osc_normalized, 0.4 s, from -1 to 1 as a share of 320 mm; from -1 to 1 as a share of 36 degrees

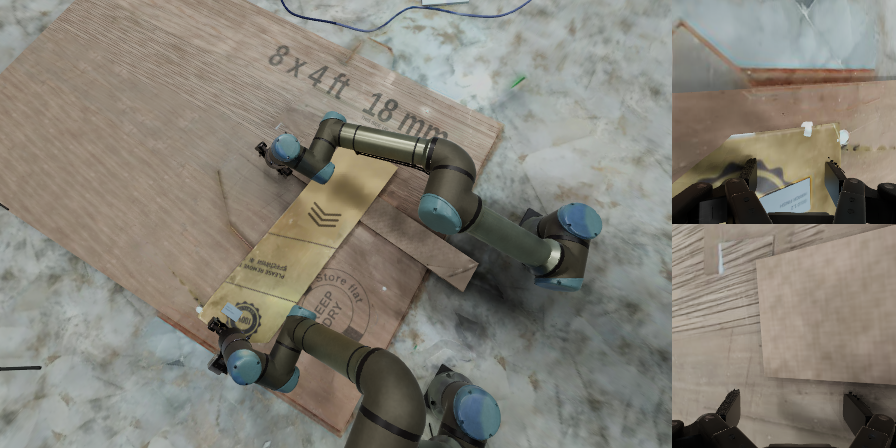R 932 0 26, 42 -5 -91, -90 10 -42, 87. L 708 534 31, 56 -1 -83, 83 -2 56, 61. Camera 413 340 1212, 16 -23 -96, -82 -57 0

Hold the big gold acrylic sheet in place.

[0.002, 0.001, -0.005, 0.000, 0.000, 0.000, -1.00, -0.001, 0.000, -0.001, -0.001, -0.012, 0.000, -0.41]
